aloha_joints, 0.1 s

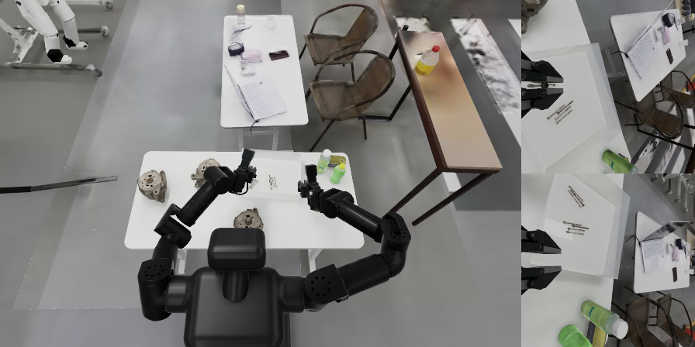R joints -87 -70 109 -112 -104 16 -34, 524 -284 213, 70 11 -71, 15 -99 0, 18. L joints -49 9 -44 -82 68 59 42, 596 -42 220, 65 -29 -70, -41 -91 0, 8. Camera -107 -46 1430, 49 -3 -87, -1 -100 3
[-0.854, 0.165, -0.765, -1.432, 1.194, 1.032, 0.726, 0.08, -1.524, -1.220, 1.910, -1.961, -1.810, 0.271, -0.586, 0.17]

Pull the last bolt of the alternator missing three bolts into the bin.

[-0.865, 0.144, -0.909, -1.248, 1.097, 0.897, 0.547, 0.00, -1.524, -1.220, 1.910, -1.961, -1.810, 0.271, -0.586, 0.17]
